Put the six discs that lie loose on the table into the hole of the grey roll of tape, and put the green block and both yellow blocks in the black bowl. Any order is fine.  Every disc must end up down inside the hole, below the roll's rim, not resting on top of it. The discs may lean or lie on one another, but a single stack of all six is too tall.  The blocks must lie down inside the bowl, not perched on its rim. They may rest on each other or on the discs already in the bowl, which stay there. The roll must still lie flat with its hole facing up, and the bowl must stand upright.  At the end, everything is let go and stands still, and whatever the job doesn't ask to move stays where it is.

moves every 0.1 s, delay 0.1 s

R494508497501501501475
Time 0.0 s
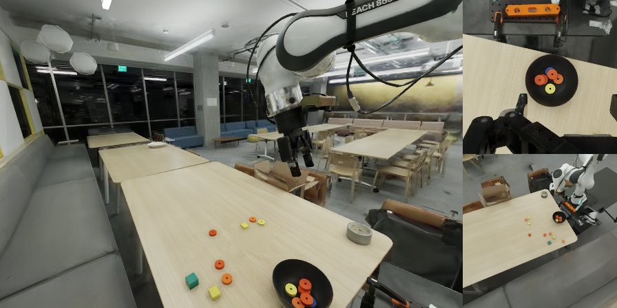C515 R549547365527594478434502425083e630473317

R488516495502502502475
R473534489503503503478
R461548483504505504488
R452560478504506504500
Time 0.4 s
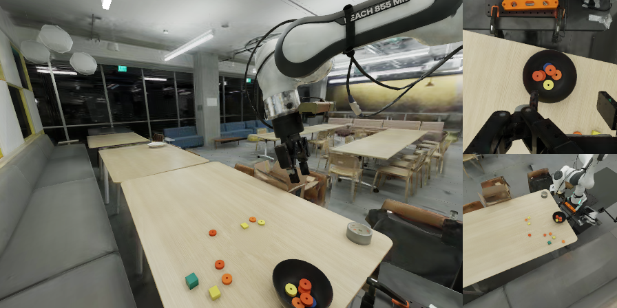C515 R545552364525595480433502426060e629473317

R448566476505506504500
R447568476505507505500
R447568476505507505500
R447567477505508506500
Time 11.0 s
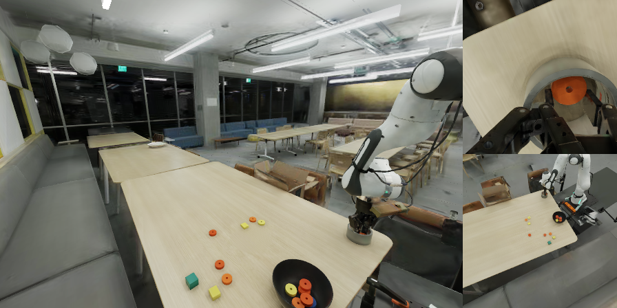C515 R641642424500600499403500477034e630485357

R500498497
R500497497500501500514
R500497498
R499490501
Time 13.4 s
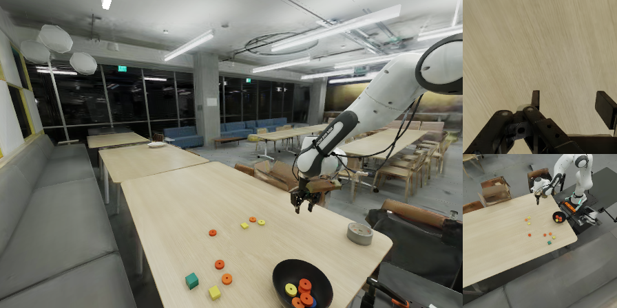C515 R578621437497600503403498475059e617484350

R411530530497502497500
R416529528497503497500
R422528527497503497500
R438526523497502496500
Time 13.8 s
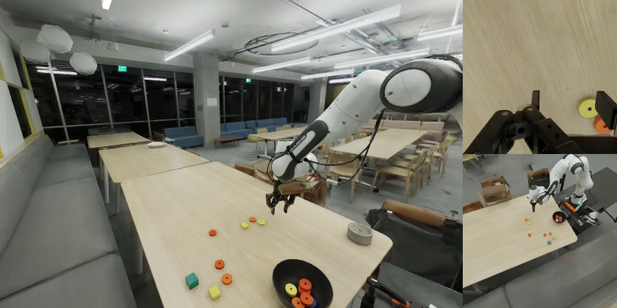C515 R552627444497600503403498475059e605494358

R453523520497502496500
R472518515497502496500
R485514510497502496500
R493511506498502496500
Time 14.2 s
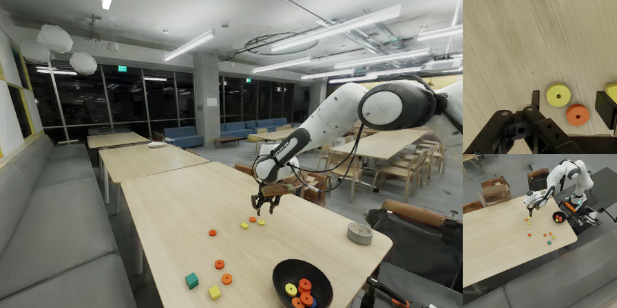C515 R539631448497600502403498475059e598502363

R497509503498502497500
R498508501498502497500
R499508501498502497500
R498507501498502497500
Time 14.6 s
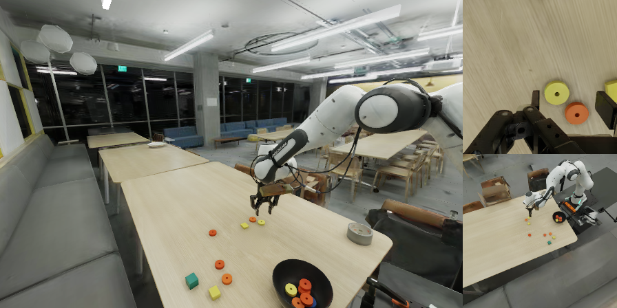C515 R538631449498600501403498476059e597504364

R498506502
R499504502
R501501502
R502499501
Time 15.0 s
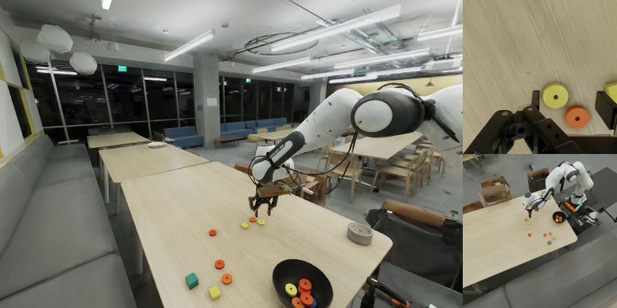C515 R537633449499600499403499478059e595506365

R503498501
R502498500
R502498499
R502499499
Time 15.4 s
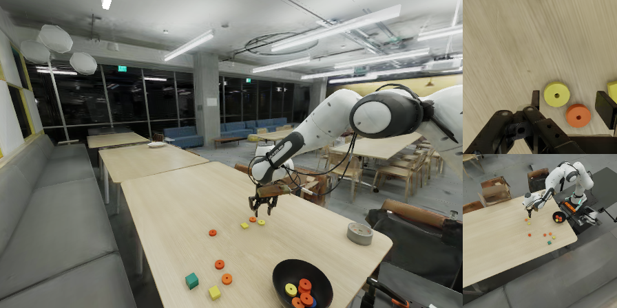C515 R537633450500600500403500478059e595506365

R501499498
R501499498
R501499498
R501499498
R500507504501500501500
R498515510502500502500
R498526511
R498535512502499502500
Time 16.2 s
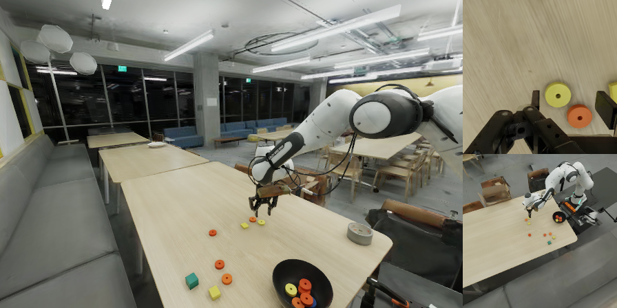C515 R538634450500600500403500478059e595507366

R497537511
R496535510
R497526509501499502500
R497518507500499501500
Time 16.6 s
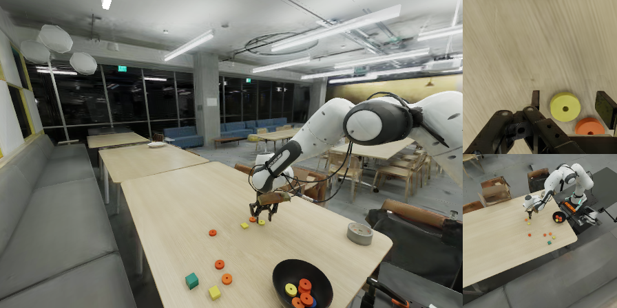C515 R539643450501600500403501478059e593511368

R496510507
R496505508
R496504507
R496504507
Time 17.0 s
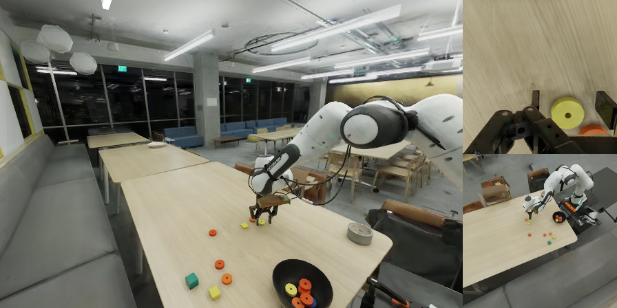C515 R539645450502600500403502478059e592513369

R497504506
R497505506
R497505505500499502460
R498504504500499502460
